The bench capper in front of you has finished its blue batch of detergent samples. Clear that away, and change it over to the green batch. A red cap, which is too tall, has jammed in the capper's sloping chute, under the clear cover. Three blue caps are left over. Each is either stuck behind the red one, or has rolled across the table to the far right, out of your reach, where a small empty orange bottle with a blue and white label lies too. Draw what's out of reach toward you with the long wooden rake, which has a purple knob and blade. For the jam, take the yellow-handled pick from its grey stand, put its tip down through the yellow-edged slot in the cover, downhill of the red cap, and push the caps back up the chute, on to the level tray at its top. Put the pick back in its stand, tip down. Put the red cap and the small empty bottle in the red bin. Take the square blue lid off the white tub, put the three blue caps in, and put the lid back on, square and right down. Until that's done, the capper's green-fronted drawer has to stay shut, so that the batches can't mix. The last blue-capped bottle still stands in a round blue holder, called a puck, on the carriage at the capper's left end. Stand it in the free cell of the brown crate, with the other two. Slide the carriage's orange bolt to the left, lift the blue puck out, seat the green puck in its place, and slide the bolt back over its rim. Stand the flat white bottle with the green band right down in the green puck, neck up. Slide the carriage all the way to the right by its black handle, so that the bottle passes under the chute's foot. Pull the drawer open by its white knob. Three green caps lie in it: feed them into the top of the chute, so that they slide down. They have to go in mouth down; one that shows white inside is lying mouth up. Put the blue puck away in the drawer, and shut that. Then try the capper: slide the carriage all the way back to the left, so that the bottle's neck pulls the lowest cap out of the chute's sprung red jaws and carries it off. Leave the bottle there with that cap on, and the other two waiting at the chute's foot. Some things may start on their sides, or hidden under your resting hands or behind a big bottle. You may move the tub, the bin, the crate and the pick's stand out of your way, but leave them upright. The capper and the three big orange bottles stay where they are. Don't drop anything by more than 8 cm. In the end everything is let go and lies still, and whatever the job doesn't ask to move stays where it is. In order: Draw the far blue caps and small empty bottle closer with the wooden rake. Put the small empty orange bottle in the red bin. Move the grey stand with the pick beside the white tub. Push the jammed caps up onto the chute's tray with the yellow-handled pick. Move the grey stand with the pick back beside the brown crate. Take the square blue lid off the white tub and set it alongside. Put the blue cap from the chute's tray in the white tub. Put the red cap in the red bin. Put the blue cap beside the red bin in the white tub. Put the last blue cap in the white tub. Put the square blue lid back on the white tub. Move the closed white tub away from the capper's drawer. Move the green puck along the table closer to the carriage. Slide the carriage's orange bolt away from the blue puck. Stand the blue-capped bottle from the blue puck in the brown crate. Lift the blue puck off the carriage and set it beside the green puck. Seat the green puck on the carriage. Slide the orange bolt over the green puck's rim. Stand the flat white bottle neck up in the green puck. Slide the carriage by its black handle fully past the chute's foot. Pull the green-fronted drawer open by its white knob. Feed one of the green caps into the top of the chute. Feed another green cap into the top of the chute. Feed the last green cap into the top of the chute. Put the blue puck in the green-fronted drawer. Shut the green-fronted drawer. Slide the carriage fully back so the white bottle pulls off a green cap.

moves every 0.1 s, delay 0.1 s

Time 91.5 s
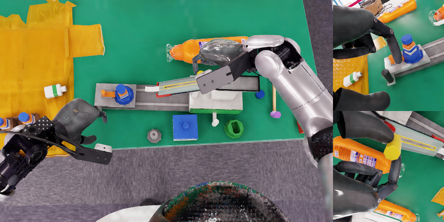C576 R524688322460586468432495573016e595661271 L450710290523597497449509415045e382677225

R526483500
R518489500
R510496501
R503499500
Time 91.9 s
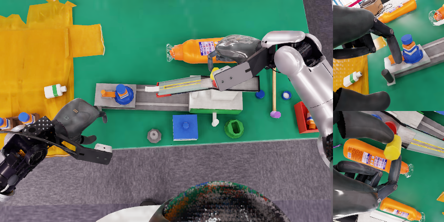C576 R532684322460586469432495573016e601659270 L450710290523597497449509415045e382677225

hold
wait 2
R498489500
R495479500
R476482488
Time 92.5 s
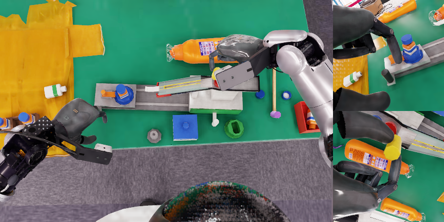C576 R532681322461586469432496573016e601660270 L450710290523597497449509415045e382677225

R460491475
R453513467
R456529469
R458541469e483525486
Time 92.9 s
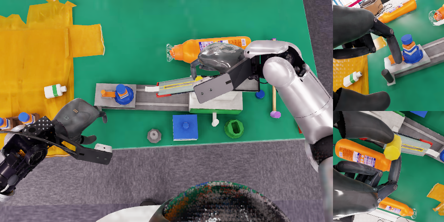C576 R518681313460587470433494574016e595666268 L450710290523597497449509415045e382677225

R458543469e482524485
R460545469
R459544469
R459545469
